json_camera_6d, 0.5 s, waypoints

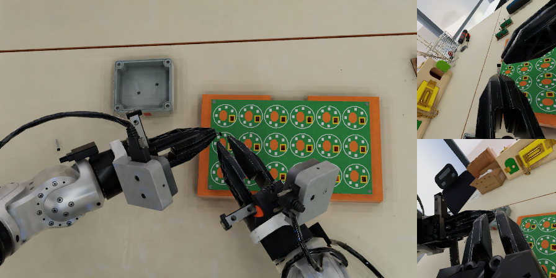R 22 10 590, -51 -82 26, 83 -40 38, 10. L -3 -4 606, 90 -36 23, 26 89 37, 2. Camera 690, -8 -26 -96
{"right": {"position": [0.022, 0.010, 0.590], "rotation": [0.201, -0.413, -0.888, 0.834, -0.403, 0.376], "gripper": 0.010}, "left": {"position": [-0.003, -0.004, 0.606], "rotation": [0.340, 0.271, -0.900, 0.260, 0.893, 0.367], "gripper": 0.002}}

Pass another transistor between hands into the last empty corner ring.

{"right": {"position": [0.022, 0.010, 0.590], "rotation": [0.207, -0.417, -0.885, 0.836, -0.395, 0.382], "gripper": 0.010}, "left": {"position": [-0.003, -0.004, 0.604], "rotation": [0.322, 0.287, -0.902, 0.272, 0.885, 0.379], "gripper": 0.000}}
